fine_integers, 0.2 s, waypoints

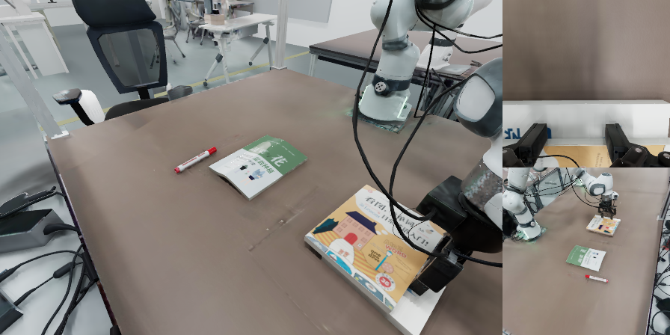R 559 350 22, 2 -1 -100, 100 -3 2, 64. Camera 923 289 431, -51 -57 -64, -74 67 0
55940,35020,2170,22409,21686,75,6440

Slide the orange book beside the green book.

54683,30336,2986,22699,21672,-1,6397
